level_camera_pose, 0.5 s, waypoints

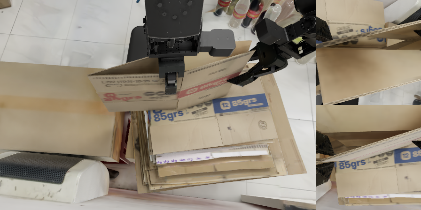R 34 590 260, 4 100 -3, 3 -3 -100, 14. L 225 656 324, -58 81 -5, -4 3 100, 32. Camera 944, 0 95 33, 100 0 0
R509648315504600497503497400014 L556664331442581495496503600032

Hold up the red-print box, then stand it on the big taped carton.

R509653315505600498503497400014
